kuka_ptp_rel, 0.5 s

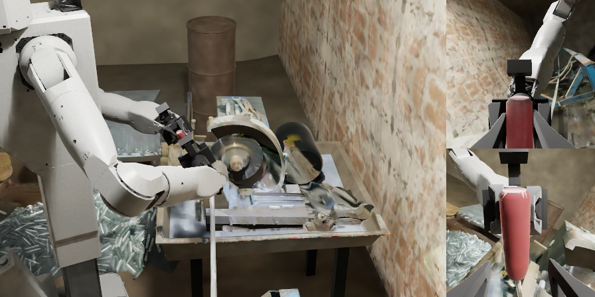R joints -20 -74 58 109 -39 44 35, 393 -175 343, 7 100 1, 91 -7 41, 54. L joints 20 31 -56 -104 26 -30 40, 373 -144 384, -17 -94 29, -91 4 -42, 24. Camera -171 -1661 1260, 36 79 -50, 91 -42 0

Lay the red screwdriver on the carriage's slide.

R: PTP_REL {A1 3.60, A2 1.38, A3 -4.02, A4 0.50, A5 1.56, A6 -1.42, A7 0.24}
R: GRIP(11.6)
L: PTP_REL {A1 0.07, A2 0.07, A3 0.09, A4 0.08, A5 -0.21, A6 -0.29, A7 0.29}
L: GRIP(12.2)
